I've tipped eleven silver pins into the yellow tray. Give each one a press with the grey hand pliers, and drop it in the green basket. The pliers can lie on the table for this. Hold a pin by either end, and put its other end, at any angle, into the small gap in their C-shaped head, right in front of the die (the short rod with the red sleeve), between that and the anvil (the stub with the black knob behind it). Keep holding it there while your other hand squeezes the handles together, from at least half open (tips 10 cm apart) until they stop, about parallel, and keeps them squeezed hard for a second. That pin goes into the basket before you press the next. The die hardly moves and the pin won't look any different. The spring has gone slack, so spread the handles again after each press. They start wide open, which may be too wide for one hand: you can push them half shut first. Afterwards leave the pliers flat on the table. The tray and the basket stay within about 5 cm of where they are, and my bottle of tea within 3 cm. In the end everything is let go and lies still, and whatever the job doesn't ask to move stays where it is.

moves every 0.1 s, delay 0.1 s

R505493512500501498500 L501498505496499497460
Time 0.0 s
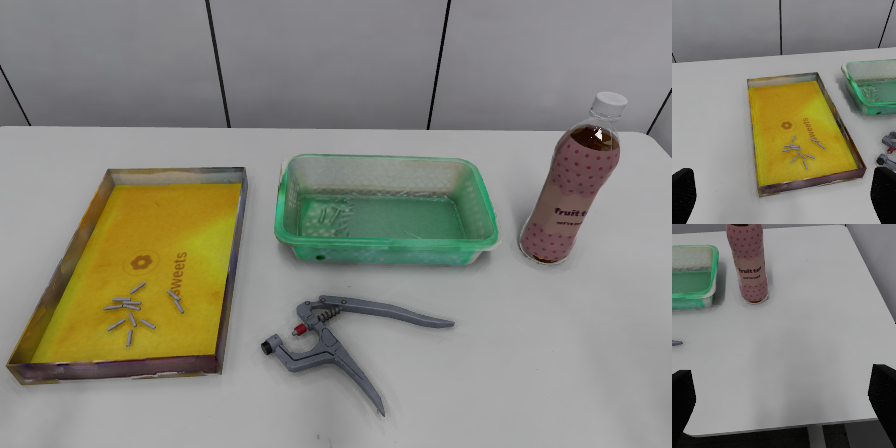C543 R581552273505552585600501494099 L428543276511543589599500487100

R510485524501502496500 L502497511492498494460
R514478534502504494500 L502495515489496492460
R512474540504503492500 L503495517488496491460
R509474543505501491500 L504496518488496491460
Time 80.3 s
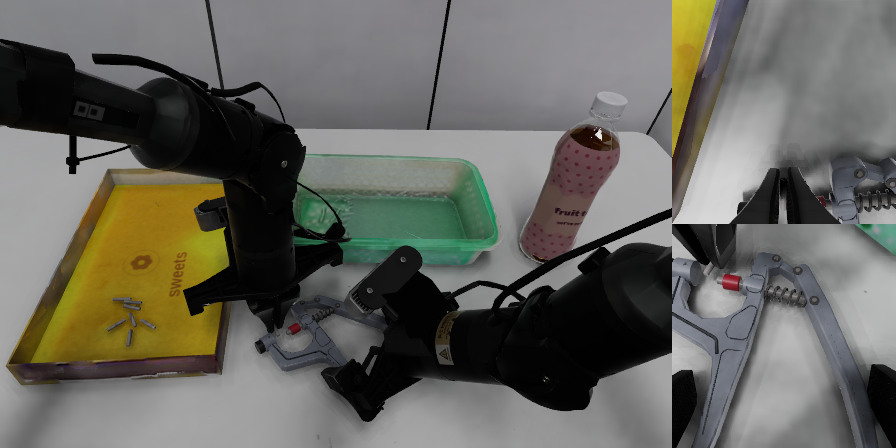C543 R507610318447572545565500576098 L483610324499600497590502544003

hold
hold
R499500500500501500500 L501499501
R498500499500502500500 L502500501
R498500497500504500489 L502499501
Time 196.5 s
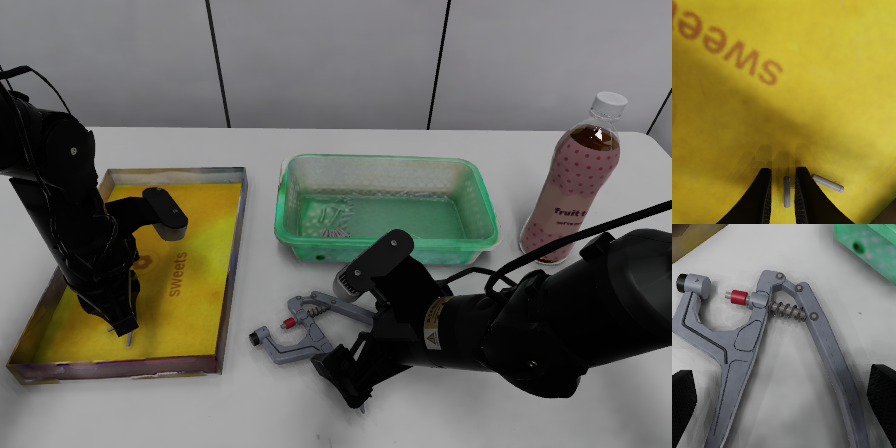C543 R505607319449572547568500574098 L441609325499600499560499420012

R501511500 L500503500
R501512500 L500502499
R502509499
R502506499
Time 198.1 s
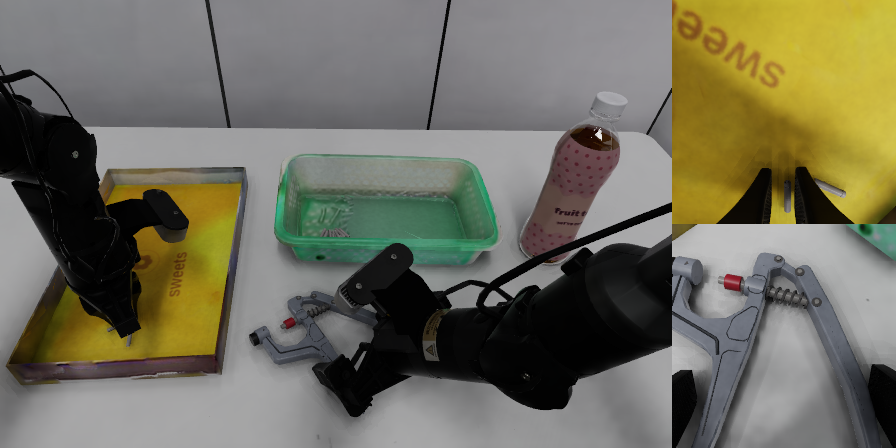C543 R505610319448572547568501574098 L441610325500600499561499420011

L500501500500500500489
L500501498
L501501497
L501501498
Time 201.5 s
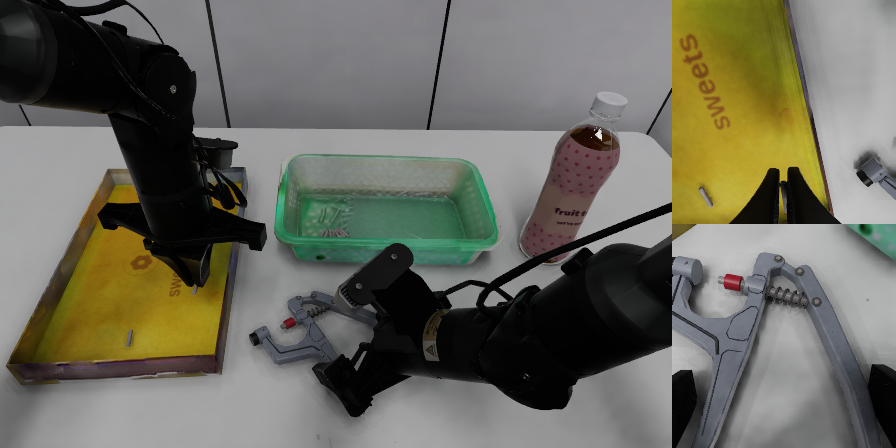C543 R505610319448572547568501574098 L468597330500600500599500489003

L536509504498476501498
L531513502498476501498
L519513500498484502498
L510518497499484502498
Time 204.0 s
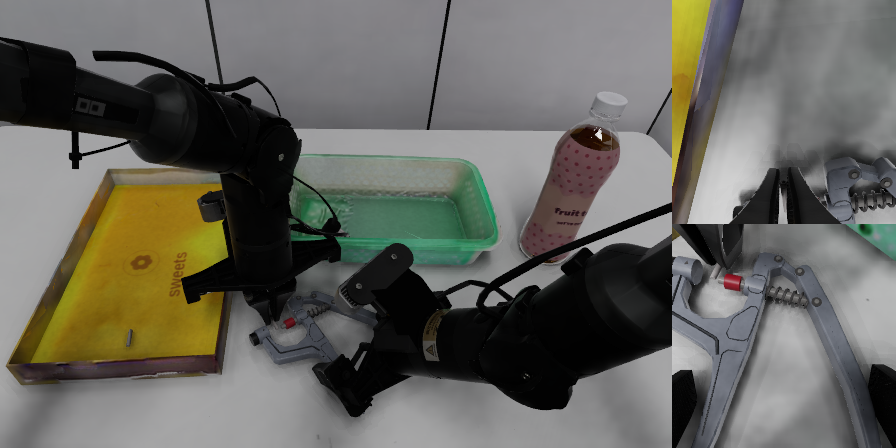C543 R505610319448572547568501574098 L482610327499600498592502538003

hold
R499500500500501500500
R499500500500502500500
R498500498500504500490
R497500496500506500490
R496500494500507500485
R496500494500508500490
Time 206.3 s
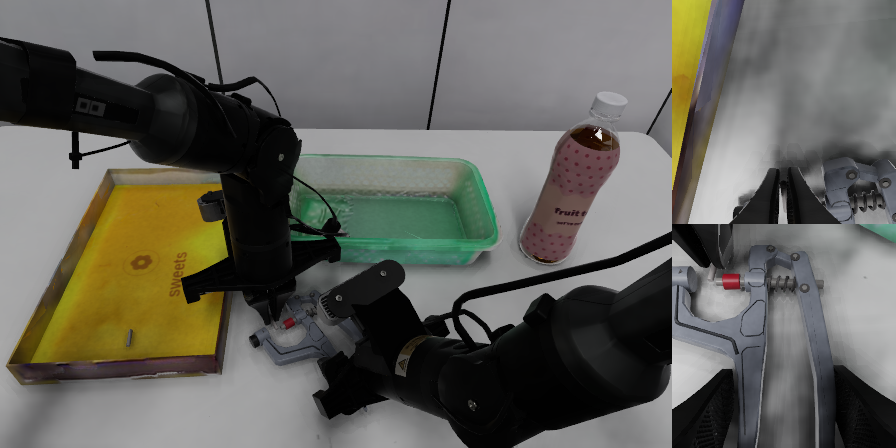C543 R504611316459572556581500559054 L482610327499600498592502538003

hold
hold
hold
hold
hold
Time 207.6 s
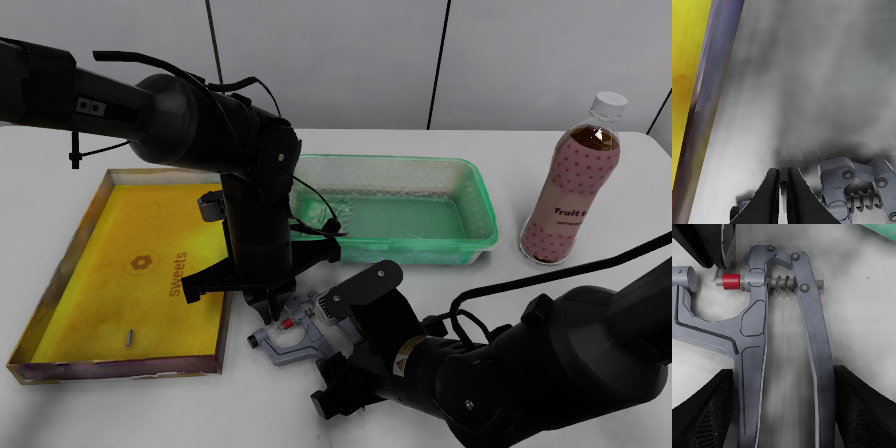C543 R503611316459573556581500559055 L482610327499600498592502538003

R500499500500500500513
hold
R501502499
R502502499
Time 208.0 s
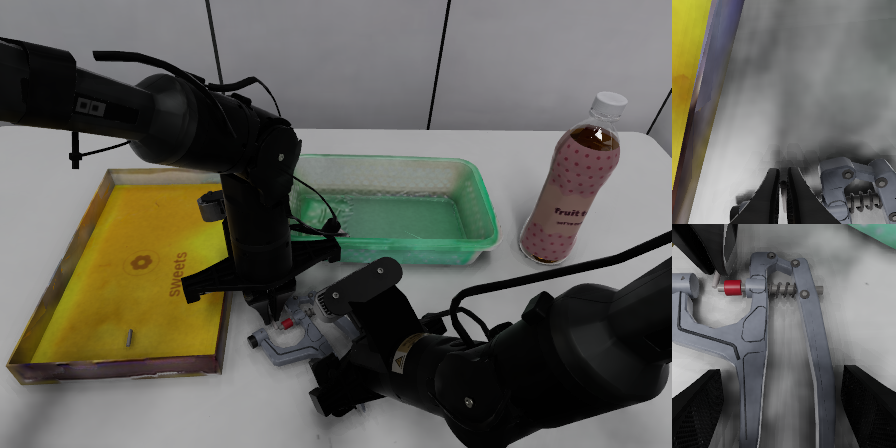C543 R503610316459572556581500559067 L482610327499600498592502538003

R501502499
R501502499
R501502499
R501501499
R501501499
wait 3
R501501500500500500460 L501486503502501499498
R501501500500500500460 L503473506503501498498
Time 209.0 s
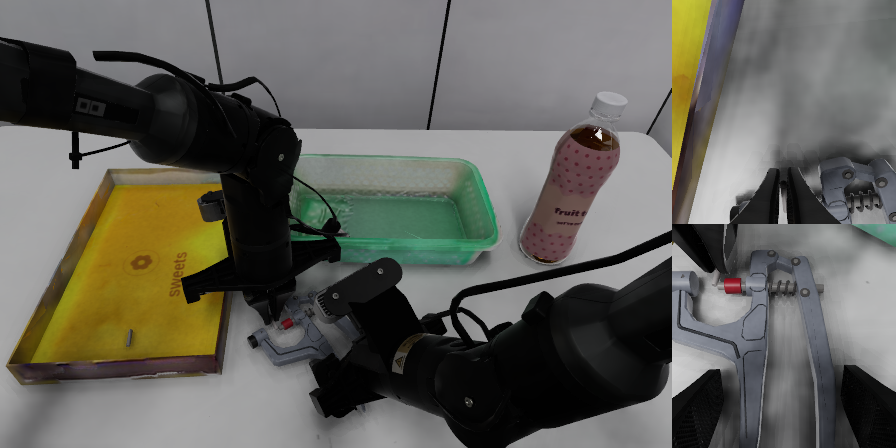C543 R503610316459572556581500559053 L482610327499600498593502538003

R501501500500500500460 L505460511506501496498
R501501500500500500460 L508452514508502495498
R501501500500500500460 L507453513508502495498
L510465520508502495498
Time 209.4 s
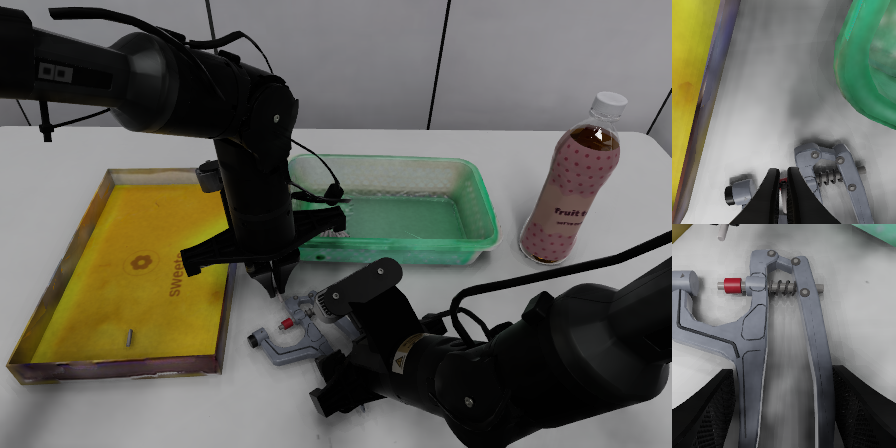C543 R503610316459572556581500559053 L485597331504600506593494537003

L514475528508502496498
L517480535508503496498
L510489525505502498498
R504500498 L510495525504502498498
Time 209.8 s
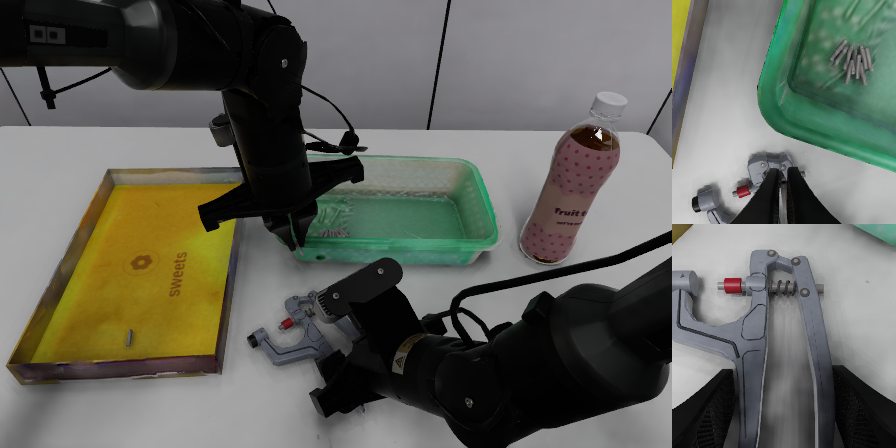C543 R503610316459572556581500559053 L491590341510598515593485533003

R507500497 L512499529504501498498
R510500496 L516499537506502497498
R509500497 L511499527504501497498
R512500497 L511504527505502497498
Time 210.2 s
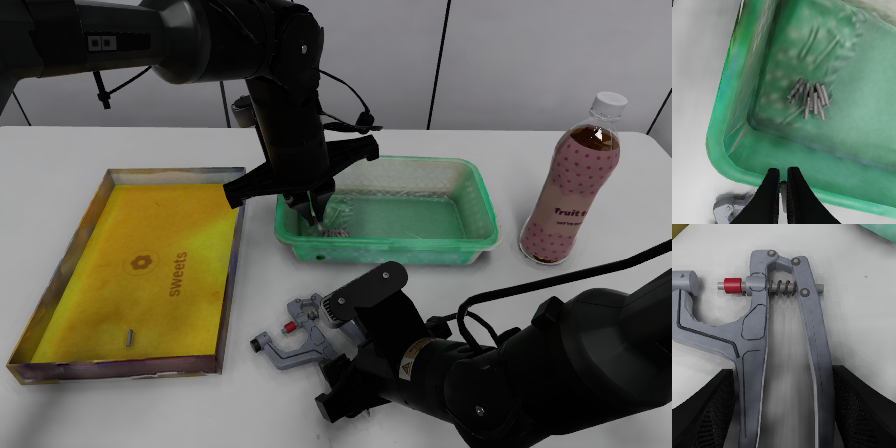C543 R505610314458572555580500560053 L495591351513597520593481531003

R515500496 L513509529506502497498
R518500495 L516512533507502496498
R518500495 L515521529506501496498
R518500495 L511529524504501497498
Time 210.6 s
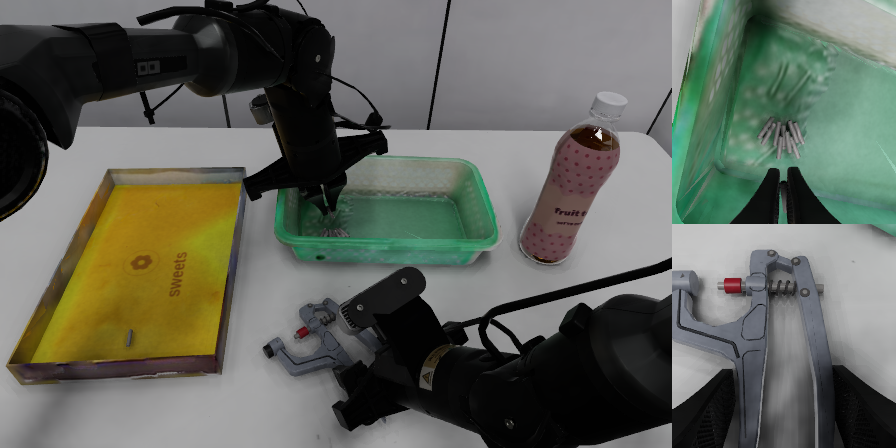C543 R509610313458572555580500560053 L499596359516596525593477528003

R513500497 L507524516503500498498
R508500499 L504512509502500498514
R504499500 L503499506502500498509
R504499501 L502494505502500498505
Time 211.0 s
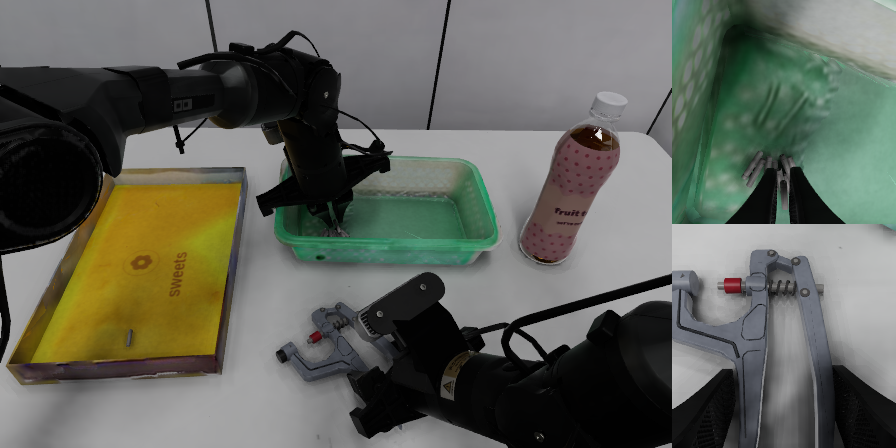C543 R512610312458572555580500560053 L500604362516595525593477528012

R503499501 L502494504
L502495504
L502495504
L500490503
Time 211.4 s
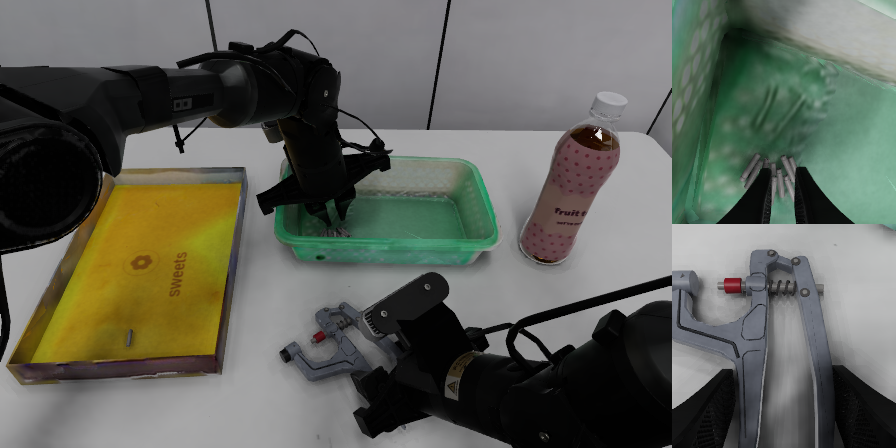C543 R512610312459572555580500560053 L501603363517595526593476527012

L499486501
R500500501500500500515 L498481499
R499500501500500500515 L498476498
R499500500500500500512 L495474495499500500500
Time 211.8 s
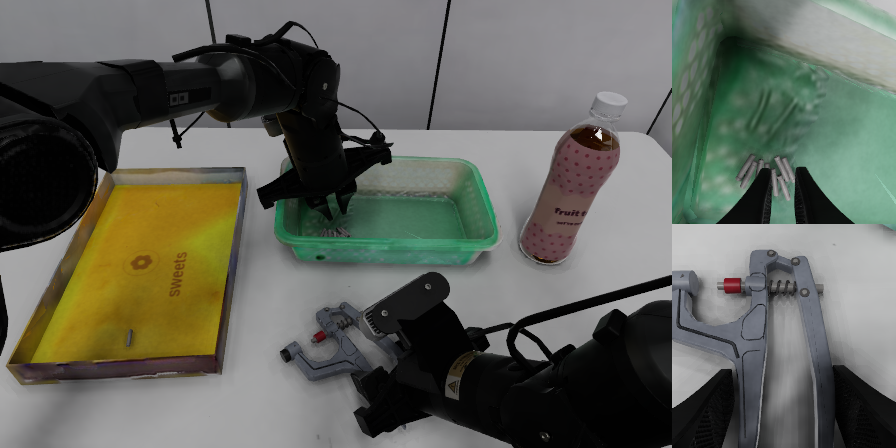C543 R513610312459572556581500559066 L501600363518595527593475526012

L492474492497500501500
R499493500 L487478488496501502500
R499487500 L483481485496501502500
R499484499 L479488482496501502500
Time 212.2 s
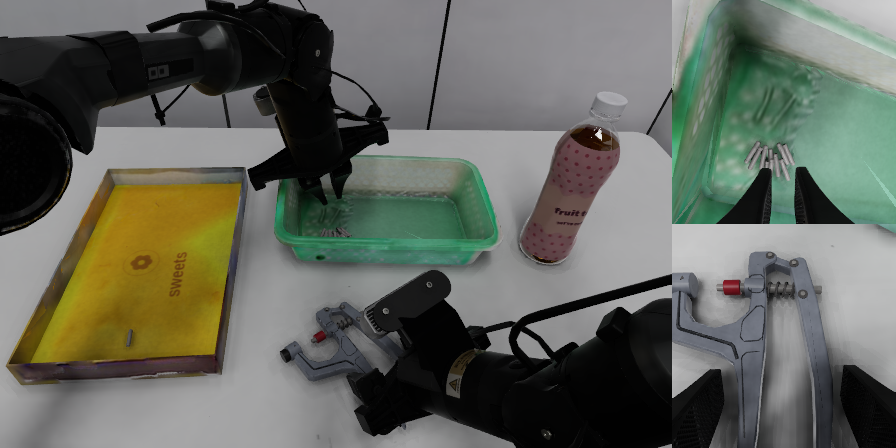C543 R513608312459572555580500559067 L498592361517595526594476526012

R500484499 L477495479495501503500
R501489497501502500500 L476499479495501503500
R502493496501504500500 L477499480496502502500
R502498496500504500460 L478498481497502502500
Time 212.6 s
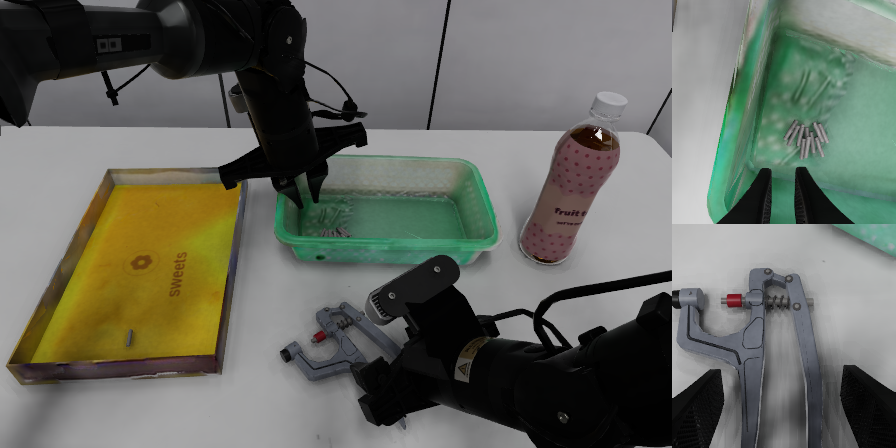C543 R513604312460572557582500557067 L490591355514597521595481526012

R502501497500503500460 L478497482497502501500
R501501497501502500460 L478497482497501501500
R500501497501501500473 L478498482497501501500
R500501498502502500485 L478498482497501501500
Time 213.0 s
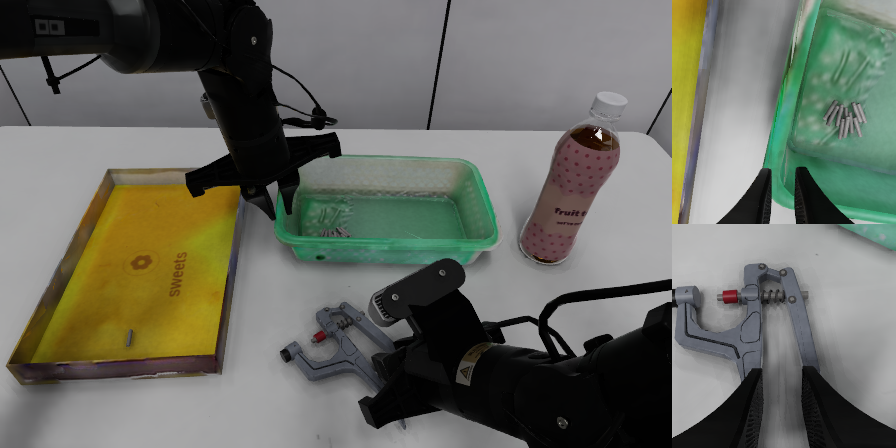C543 R514605310462573557584501554009 L482591350512598518596484524012

R501502499 L479498482497501501500
R500507499 L479499481497501502500
R500514499 L479499481497501502500
R499517499 L478499481497502502500
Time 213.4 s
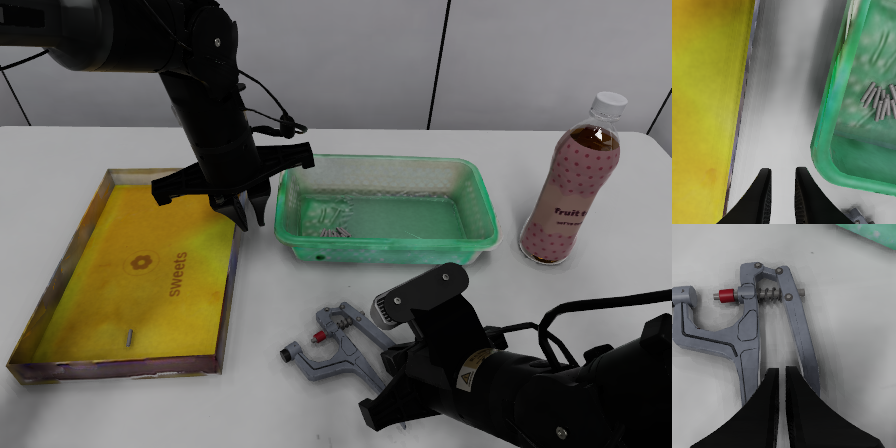C543 R515606310463572559585501552003 L475591344510598514596487524012

R499517499 L477499481498502501500
R498511499 L477498482498501501500
R498505499 L478499482497501501500
R501502501501496500500 L479499481497501502500
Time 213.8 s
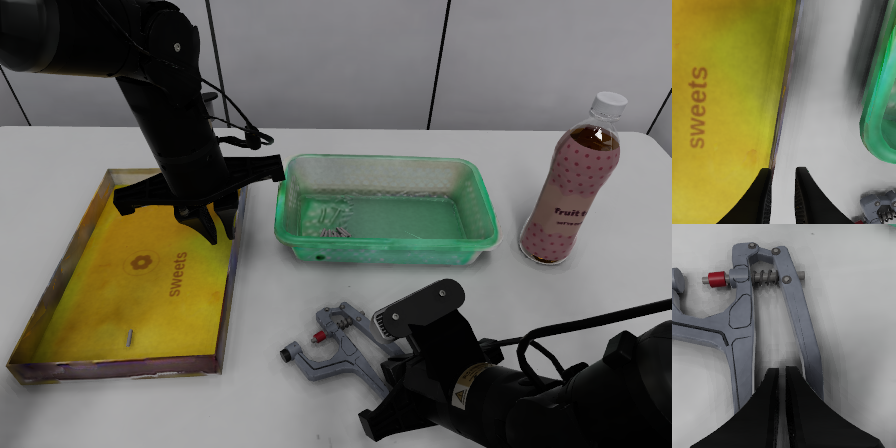C543 R515610310464572559585501552003 L467590339508599512597489522012

R504501502501493499500 L478499480497501502500
R507501504501490499500 L478499480497501502500
R508500505501489500500 L477499481497502502500
R508500505500489500526 L477500481496502502500
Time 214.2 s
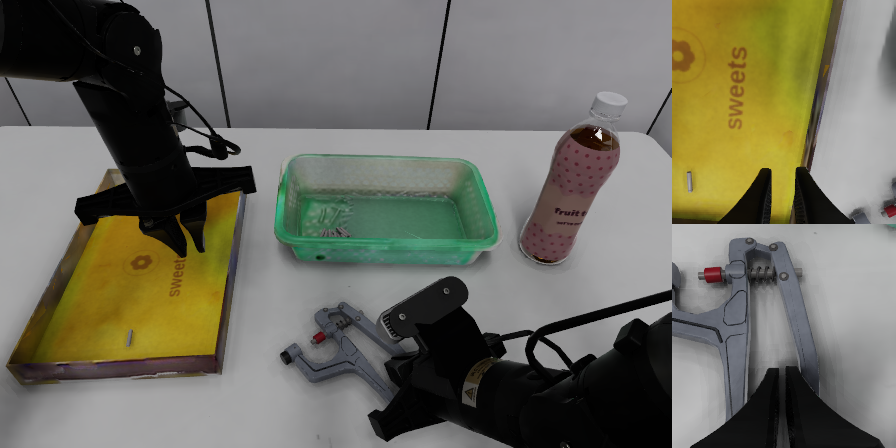C543 R517610312459572556581500559003 L460590333506599509597492521012

R507500504500488500526 L477500480496502502500
R504500502500492500528 L476500479496501502500
R501501499500495500515 L476500478496501502500
R500501498500498500522 L478502478496501502500
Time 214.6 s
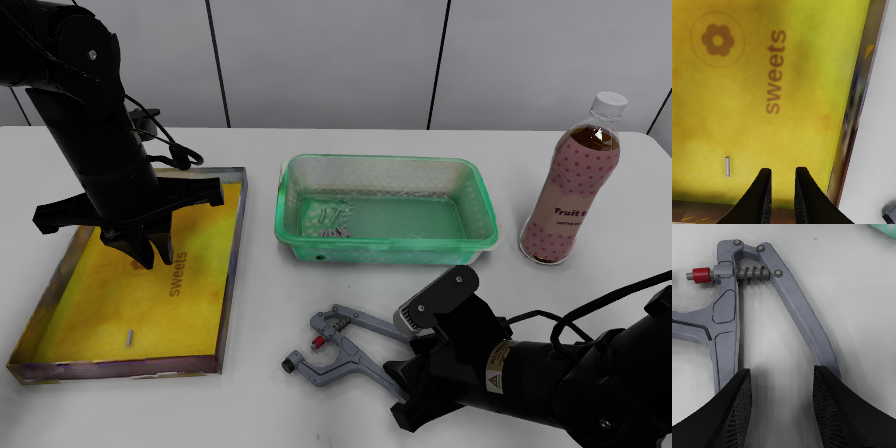C543 R519610313454572552575500566040 L453590329504600507598494520012

R500501498500499500516 L479504479495502503500
R500500499500499500508 L481508481495502503500
L483511483495502503500
R499500499500499500493 L487514486496501503500
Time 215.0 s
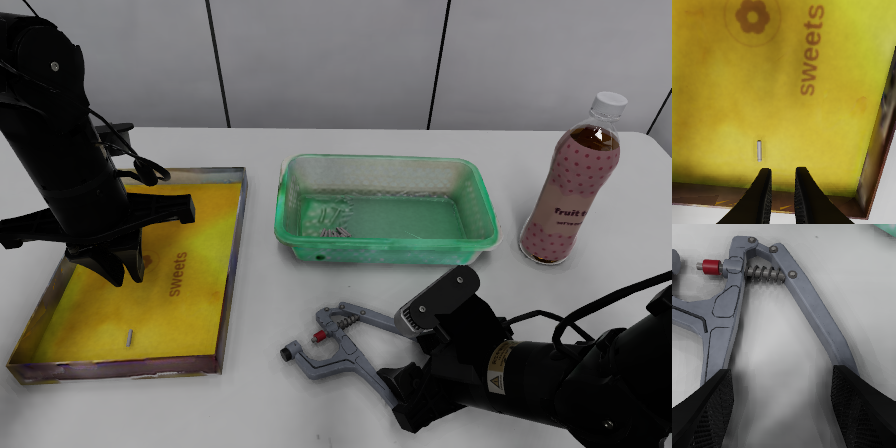C543 R519610313454572552575500566055 L447592323503600502598497518012

R500500499500500500493 L491514491497501503500
L494511495498501502500
R499496500 L496511496
R499493500 L496513495497501501500
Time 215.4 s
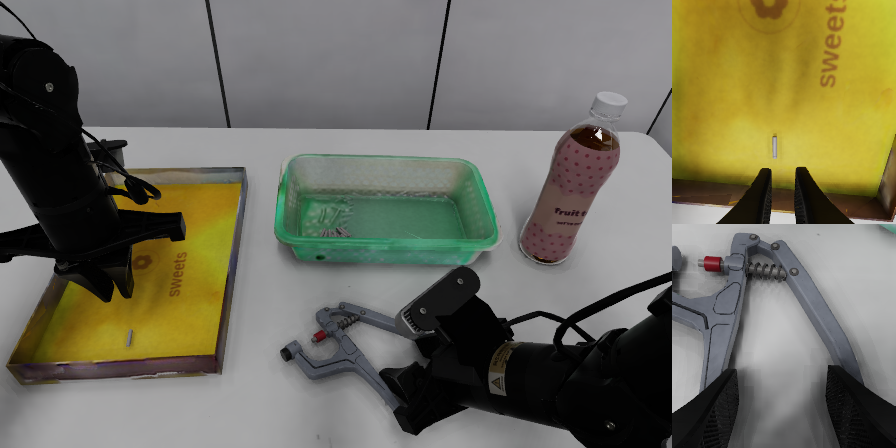C543 R519610313454572552575500567049 L445594322501600501598499518012

R500492500 L497513495497501502500
R501492500 L497513495
R500492500 L498512495
R500492500 L498511495
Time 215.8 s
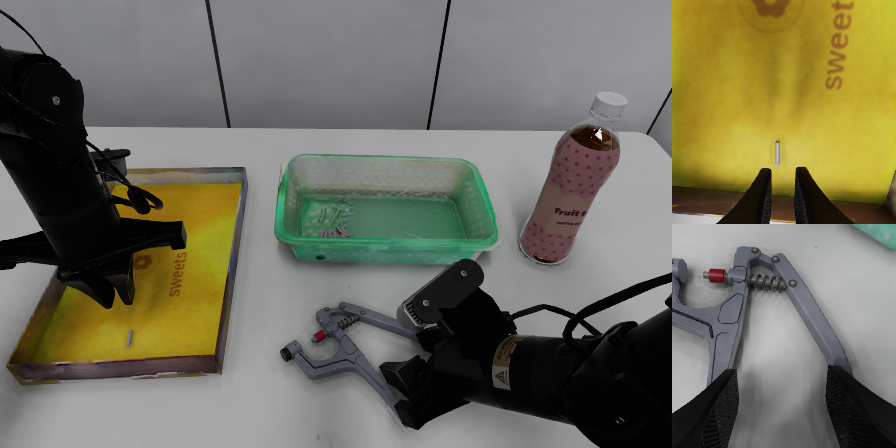C543 R519607313453572552575500567049 L445597322501600500599499517012

R500495500 L498509495
R499497501 L498507495
R499498501 L498505495
R499499501 L498505495
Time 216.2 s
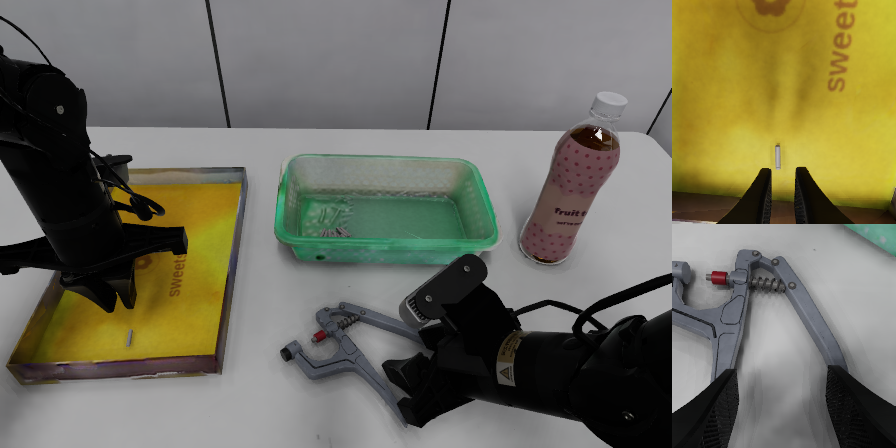C543 R519606312454572552575500567049 L445598322501600500599499517012

R498499502 L498505495
R499499502 L498504496
R498499502 L499502498
R498499502
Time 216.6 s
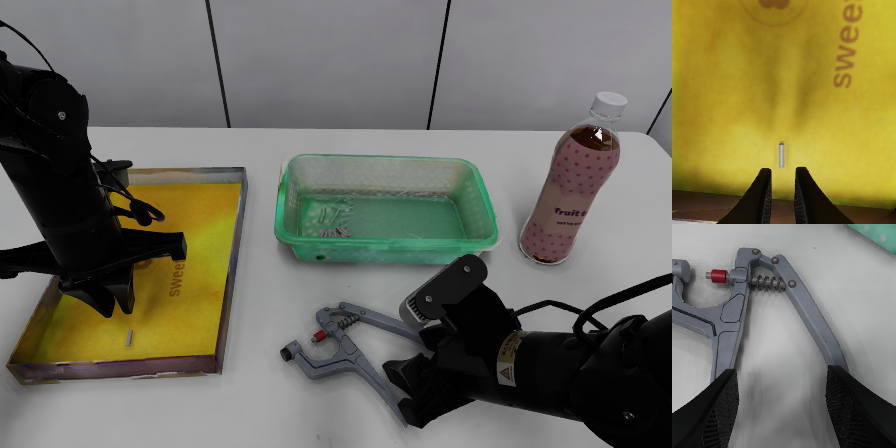C543 R519606312454572551575500567049 L444599321500600499599501516012

R498498502
hold
hold
hold
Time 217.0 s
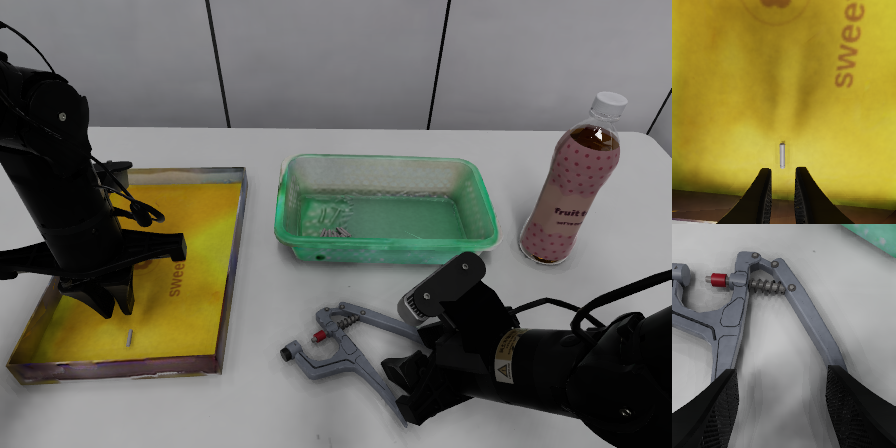C543 R519606313454572552575500566049 L444599321500600499599501517012

hold
R497500502500497500540 L499509500
R494500504500494500540 L499518501
R492500505500492500536 L499522501
R493503505500491500516 L499521502
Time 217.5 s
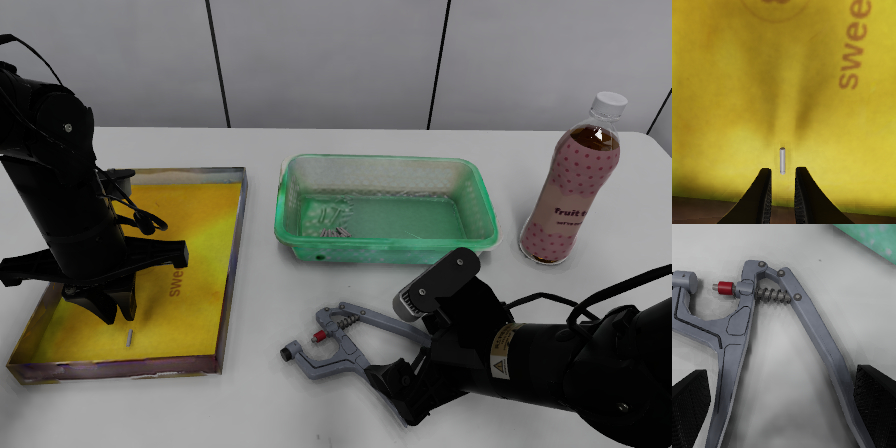C543 R517604314451571550572501570093 L444604321499600498599501517012

R496505503499494499506 L499513502
R496506503499494499500 L500509502
R495505504499493499500 L499508502
R497508503499495499500 L499508502
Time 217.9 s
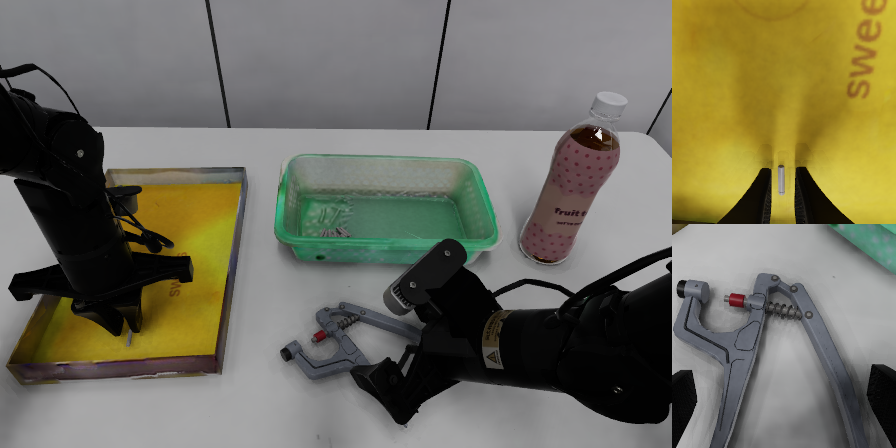C543 R514604315447571547566501575098 L444608321499600498599501516012

R500511501499497499500 L499507501
R502513500 L499506501
R502512500 L499505501
R501511501 L499503501
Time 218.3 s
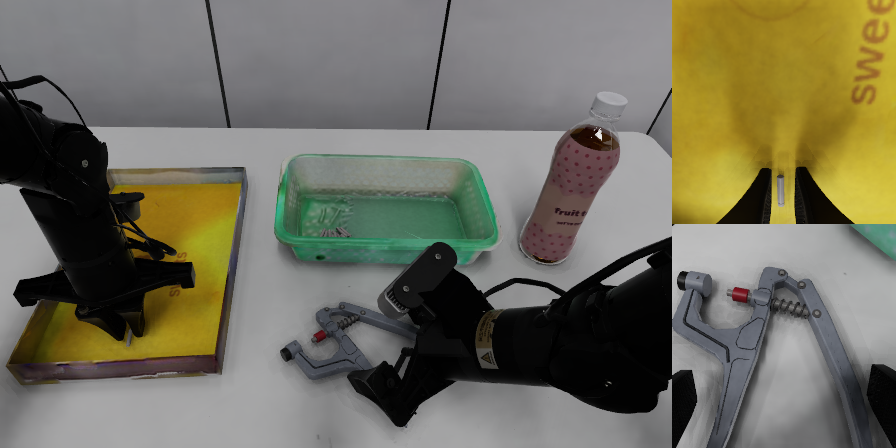C543 R514607315447572544564501577098 L444610321499600498599501516012

R502511501 L499501501
R502508501
R503506501
R503504500
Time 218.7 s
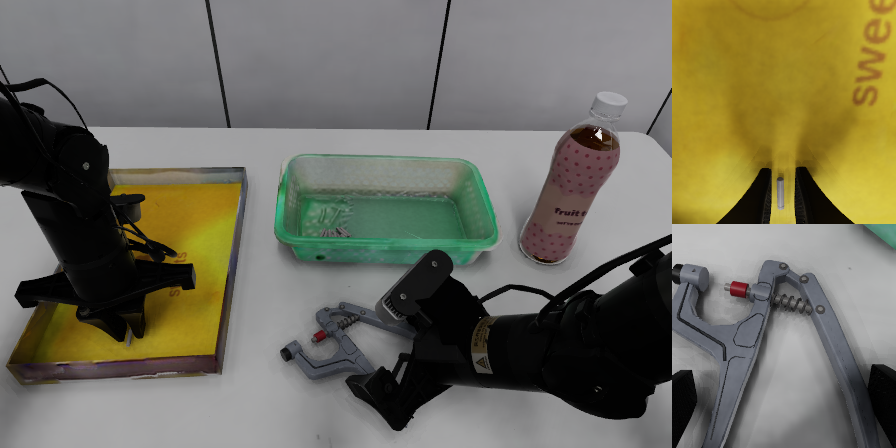C543 R513609315446572544564501577098 L444610321499600498599501516012

R503504500
R503503500
R503504500
R502503499
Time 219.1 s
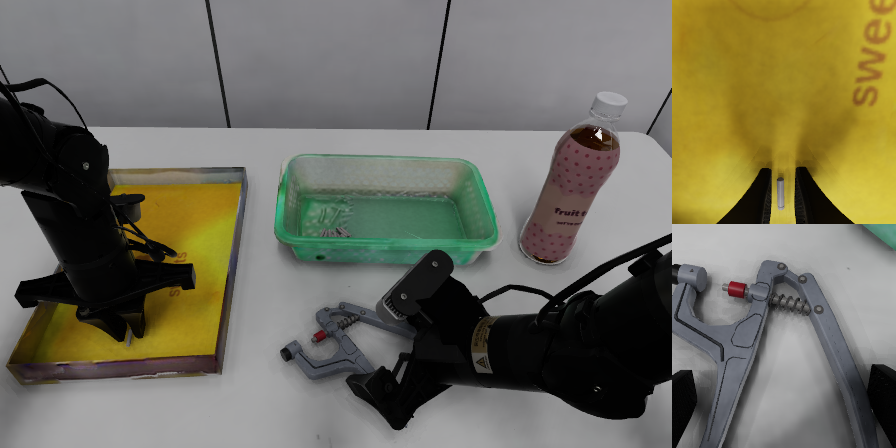C543 R514609316446571544564501577098 L444610321499600498599501516012

R502503498
R502502498
R501501499
hold
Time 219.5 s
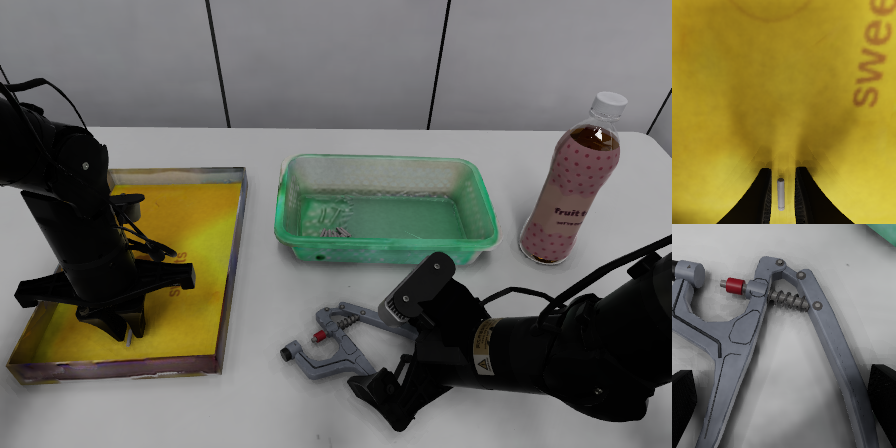C543 R514610315446572544564501577098 L444610321499600498599501516012

hold
hold
L500501500500500499489
L500501500500500499489
hold
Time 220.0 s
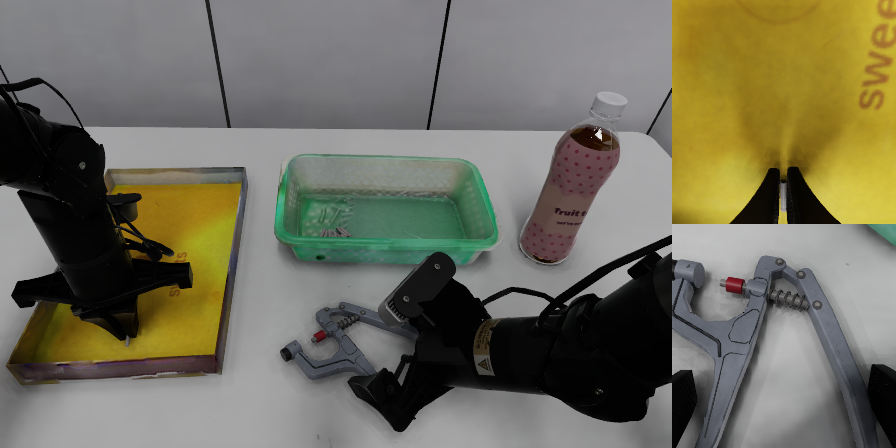C543 R514610315446572544564501577098 L443610322499600499599501517003

L502501500
L502500500
L502501500
L502501500
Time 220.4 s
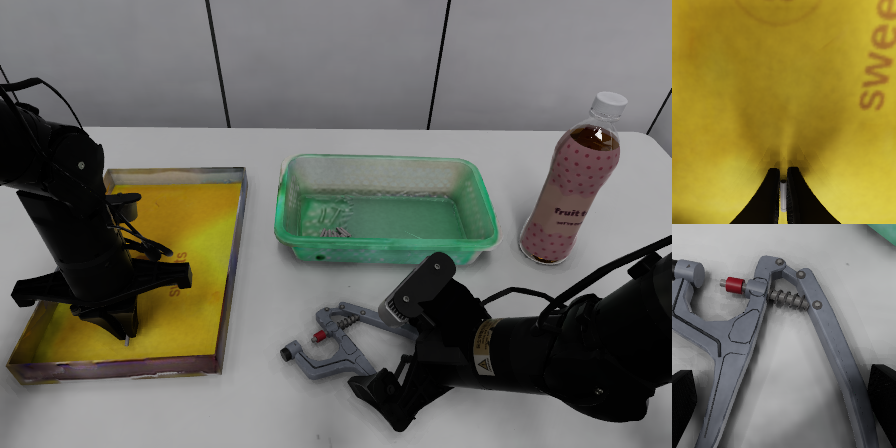C543 R514610315446572544564501577098 L443610322499600499599501516003

L502494500
L502487500
L506480499500492500498
L509472500500483500498
L512467500500477500498
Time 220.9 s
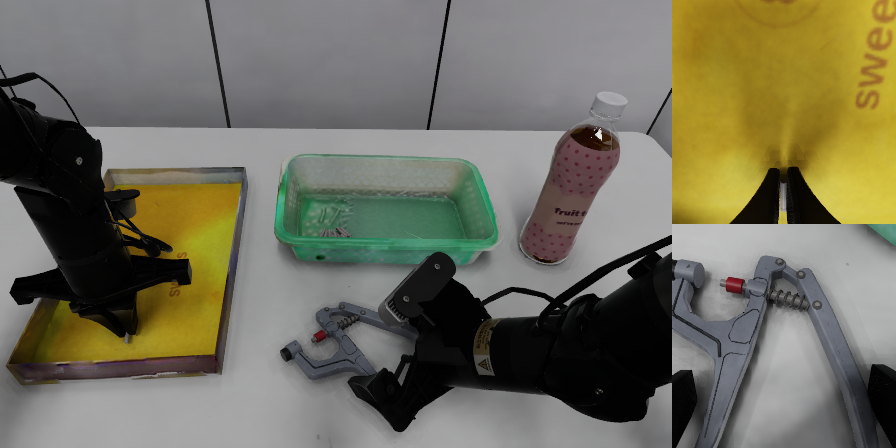C543 R514610315446572544564501577098 L444607322500600499597500523003

L513465499500475500498
L509474498499483500498
L505483498499491500498
L503490498499497500498
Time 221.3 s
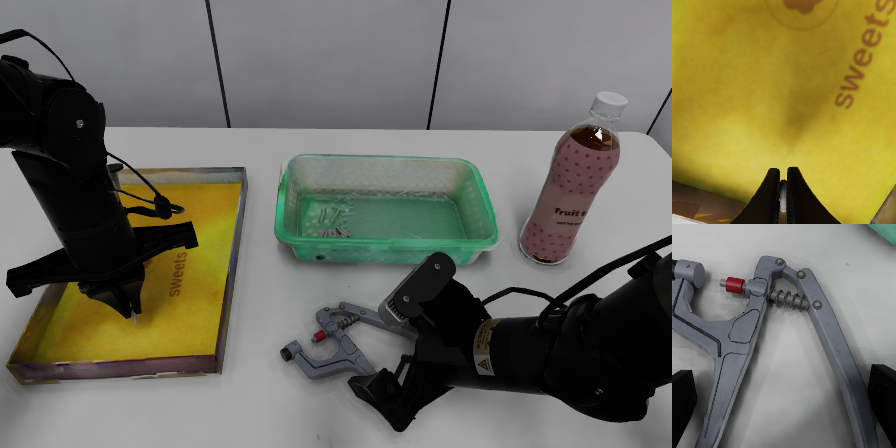C543 R514610315446572544564501577098 L447600322500600500591500542003

L503492498
L503492498
L503492498
L502493499
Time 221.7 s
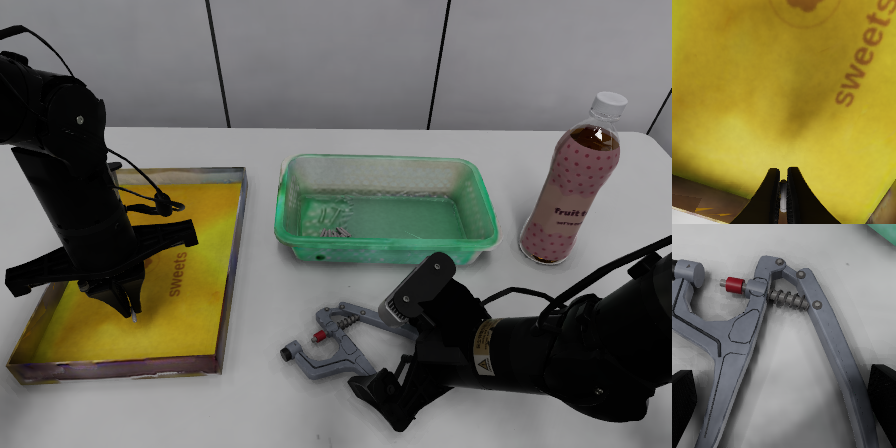C543 R514610315446572544564501577098 L447600322500600499591501542003

L501495499
L501498500
L500499500
hold
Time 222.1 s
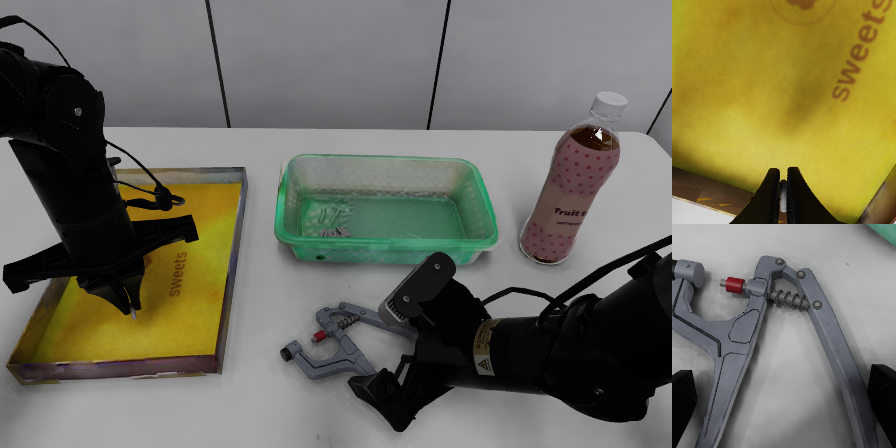C543 R514610315446572544564501577098 L447598322500600499590501543003

hold
L511500501
L522500503
L534500504500499500498
L540502504
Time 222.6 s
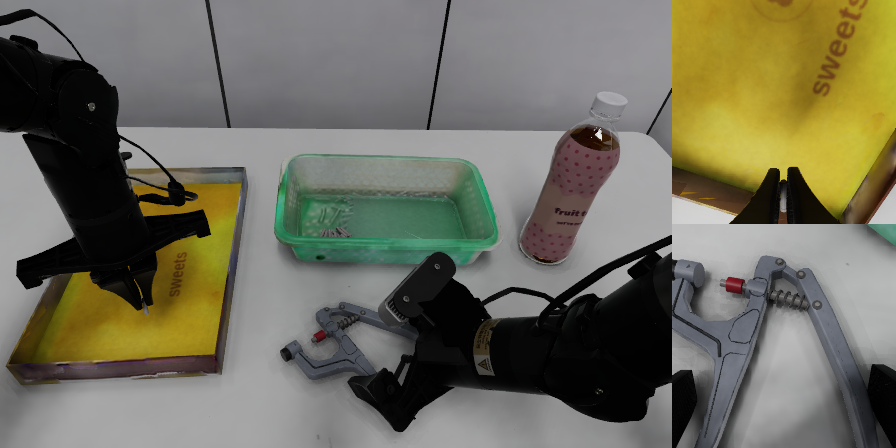C543 R514610315446572544564501577098 L454597323501600501590499543003

L529504502
L530504502
L533504503498499501498
L535504503
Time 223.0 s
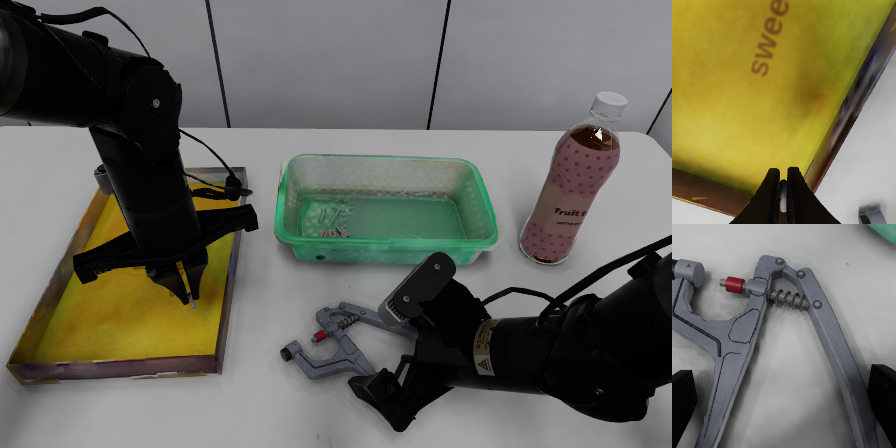C543 R514610315446572544564501577098 L466597325501600500590499544003

L537504503499499502498
L538504503
L537504503
L535510501499499502498
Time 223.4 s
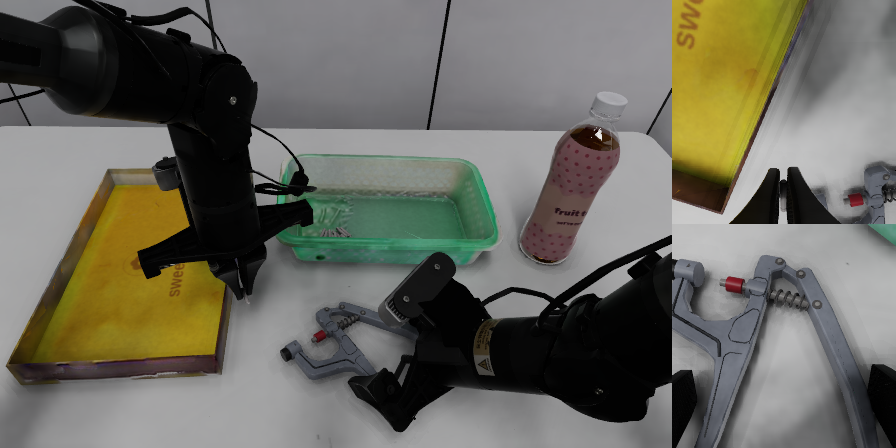C543 R514610315446572544564501577098 L480597326501600500590499545003

L531515500
L524517499
L514520497
L506521495499499502498
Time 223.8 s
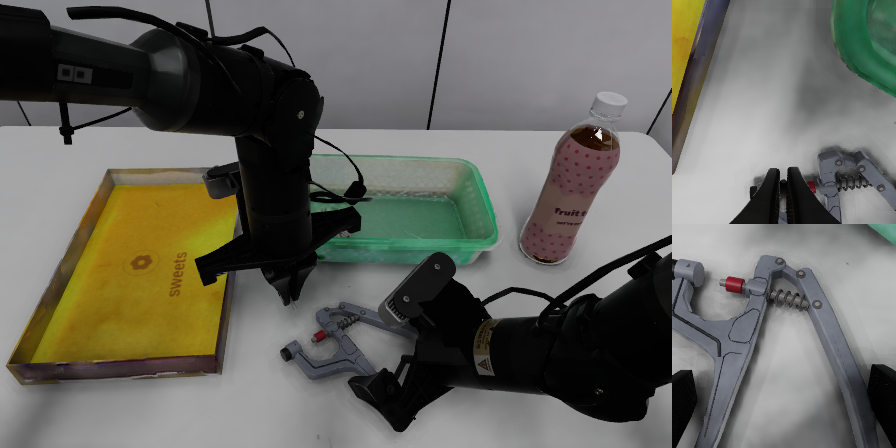C543 R514610315446572544564501577098 L489600325501600499589500545003

L503521496
L501519497
L501517498
L501515498
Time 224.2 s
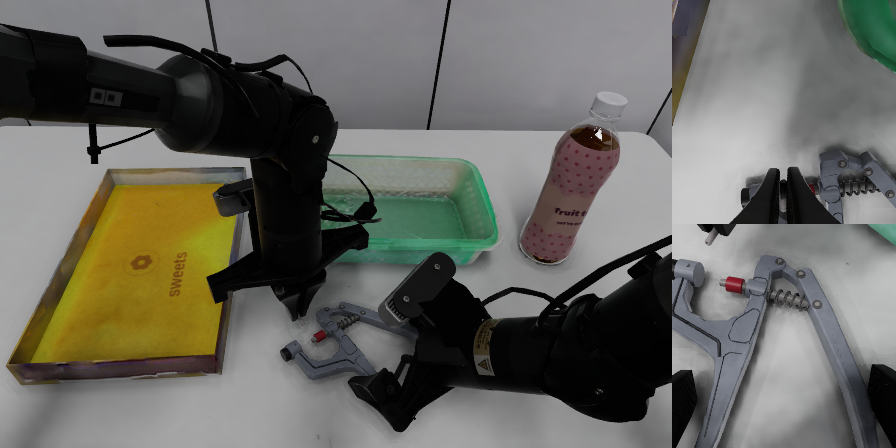C543 R514610315446572544564501577098 L490604324500600498588501547003

L501515497
L501515496
L501515496
L500514497
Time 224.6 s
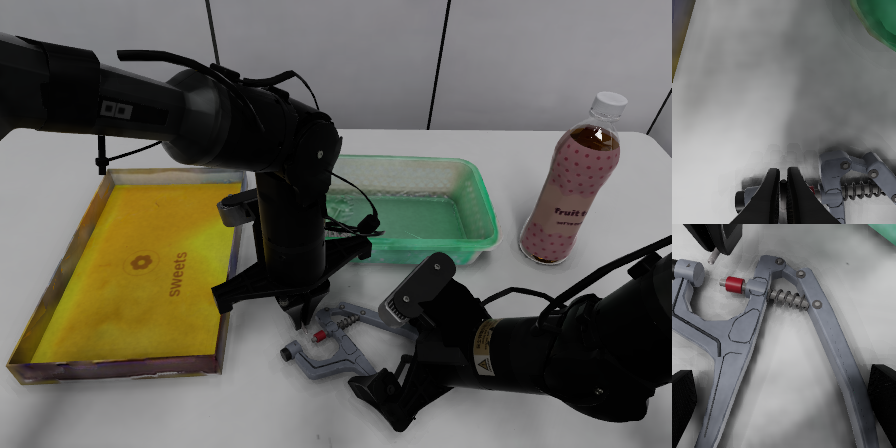C543 R514610315446572544564501577098 L491607322500600498588501547003

L499511499
L498509500
L498508501
L498508501
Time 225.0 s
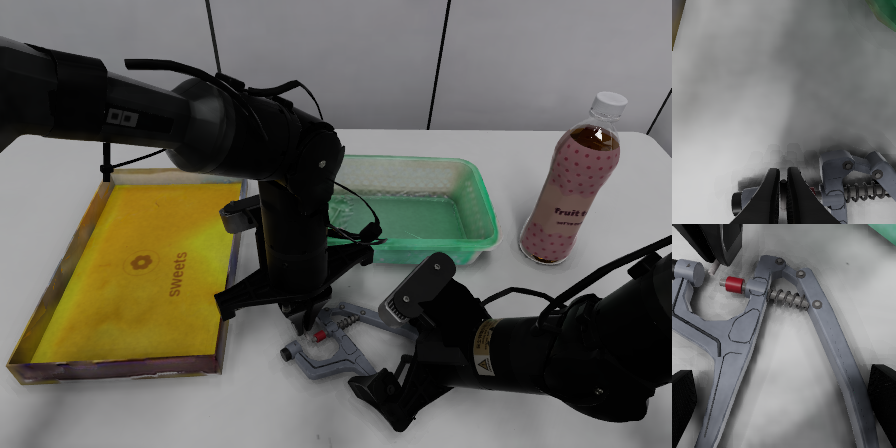C543 R514610315446572544564501577098 L491607322500600498588501547003

L498508500
L498506500
L499503500
hold
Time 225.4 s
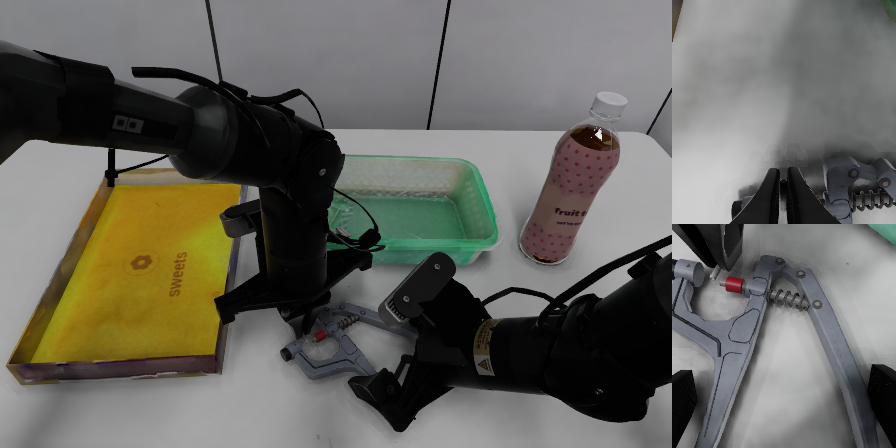C543 R514610315446572544564501577098 L491609322499600498589502546003

hold
hold
R500500498500503500500
R499500497500506500500
R499500495500508500489
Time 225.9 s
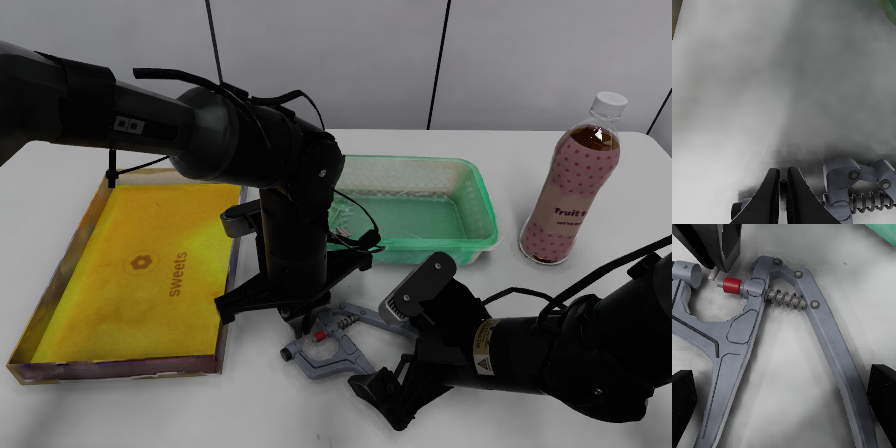C543 R514610316447572546567501575098 L491609322499600498589502546003

R499500494500508500489
R498500494500508500485
R497499494500507500490
R497498494501507500486
